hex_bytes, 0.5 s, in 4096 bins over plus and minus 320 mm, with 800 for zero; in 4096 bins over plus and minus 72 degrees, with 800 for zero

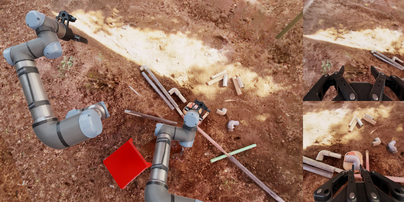R 296 1164 297, 29 89 36, 78 0 -63, 22. L -418 866 659, 24 90 36, 92 -9 -39, 88. Camera 1320, 0 95 31, 100 0 0

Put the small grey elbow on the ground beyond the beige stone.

A147FAA9F8547D7763FFF75A45978F8707FA640000
